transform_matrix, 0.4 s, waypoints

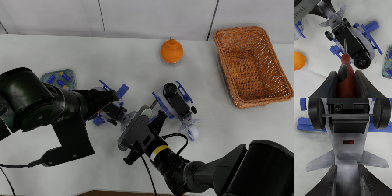R 296 63 85, 67 57 -47, 74 -54 40, 16. L 249 139 266, 42 -12 -90, -27 93 -25, 17. Camera 16 0 761, 48 4 -88, 7 -100 0
right matrix: 0.030 0.742 0.670 0.296 0.617 -0.541 0.572 0.063 0.786 0.396 -0.474 0.085; gripper: 0.016
left matrix: -0.868 -0.269 0.418 0.249 -0.348 0.929 -0.125 0.139 -0.355 -0.253 -0.900 0.266; gripper: 0.017

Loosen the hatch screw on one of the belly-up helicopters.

right matrix: -0.030 0.708 0.705 0.302 0.601 -0.551 0.579 0.069 0.798 0.441 -0.409 0.101; gripper: 0.000
left matrix: -0.868 -0.271 0.415 0.249 -0.355 0.924 -0.140 0.137 -0.346 -0.269 -0.899 0.264; gripper: 0.000
